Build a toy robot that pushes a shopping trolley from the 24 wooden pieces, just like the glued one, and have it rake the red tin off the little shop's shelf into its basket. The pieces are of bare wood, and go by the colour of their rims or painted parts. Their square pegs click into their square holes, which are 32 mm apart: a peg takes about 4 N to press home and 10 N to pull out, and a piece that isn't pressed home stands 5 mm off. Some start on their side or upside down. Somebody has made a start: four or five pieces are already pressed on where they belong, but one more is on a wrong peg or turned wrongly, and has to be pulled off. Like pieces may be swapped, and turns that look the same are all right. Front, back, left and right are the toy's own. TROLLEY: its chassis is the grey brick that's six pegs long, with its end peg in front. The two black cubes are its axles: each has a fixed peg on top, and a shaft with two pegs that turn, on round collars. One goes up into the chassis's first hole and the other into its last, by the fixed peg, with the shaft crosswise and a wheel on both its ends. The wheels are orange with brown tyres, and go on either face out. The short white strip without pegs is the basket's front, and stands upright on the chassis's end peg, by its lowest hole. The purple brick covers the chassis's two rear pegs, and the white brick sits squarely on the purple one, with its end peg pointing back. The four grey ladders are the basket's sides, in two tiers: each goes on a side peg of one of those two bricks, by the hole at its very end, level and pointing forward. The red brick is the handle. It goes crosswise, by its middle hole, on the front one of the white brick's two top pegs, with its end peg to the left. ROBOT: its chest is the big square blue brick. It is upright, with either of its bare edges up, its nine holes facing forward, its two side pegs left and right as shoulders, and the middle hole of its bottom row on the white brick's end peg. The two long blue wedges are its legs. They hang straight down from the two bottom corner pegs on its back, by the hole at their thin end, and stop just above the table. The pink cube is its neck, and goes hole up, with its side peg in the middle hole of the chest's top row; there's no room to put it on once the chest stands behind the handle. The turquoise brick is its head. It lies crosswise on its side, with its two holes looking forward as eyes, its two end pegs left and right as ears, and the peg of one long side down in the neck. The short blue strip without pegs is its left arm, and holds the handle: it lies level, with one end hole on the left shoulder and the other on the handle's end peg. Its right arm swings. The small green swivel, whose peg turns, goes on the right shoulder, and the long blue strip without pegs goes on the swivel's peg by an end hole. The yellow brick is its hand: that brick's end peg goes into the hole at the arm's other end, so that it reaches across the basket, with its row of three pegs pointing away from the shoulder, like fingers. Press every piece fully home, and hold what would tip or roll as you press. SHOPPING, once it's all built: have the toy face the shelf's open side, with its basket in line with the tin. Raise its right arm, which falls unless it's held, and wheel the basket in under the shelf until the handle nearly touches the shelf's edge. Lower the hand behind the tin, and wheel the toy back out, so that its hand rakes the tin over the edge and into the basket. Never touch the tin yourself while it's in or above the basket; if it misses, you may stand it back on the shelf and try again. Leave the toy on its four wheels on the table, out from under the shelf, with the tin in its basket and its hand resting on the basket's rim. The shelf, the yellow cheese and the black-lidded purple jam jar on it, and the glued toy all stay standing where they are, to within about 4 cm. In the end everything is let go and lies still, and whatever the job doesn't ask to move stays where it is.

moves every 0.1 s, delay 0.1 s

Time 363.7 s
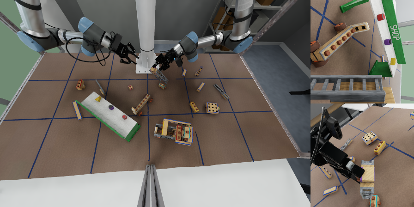C565 R475620387579560491459543420041 L506634380424554464447416485063

R481487499 L499504496498507496490
R479486499 L499504496498507496490
R479486499 L498504496498508495490
R478486499 L498504496498508495490
R478486499 L498504496498508495490
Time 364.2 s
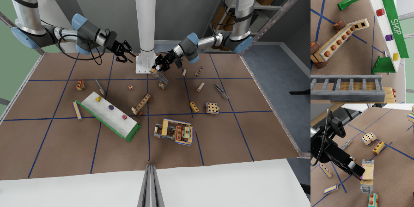C565 R469617387579560491459543420041 L505635379424557469443418491063

R482488500 L499504497499506496490
R482488500 L499503497499506496490
R482488499 L499503497499507496490
R481488499 L499503496498507496490
R480487499 L499504496498508495490
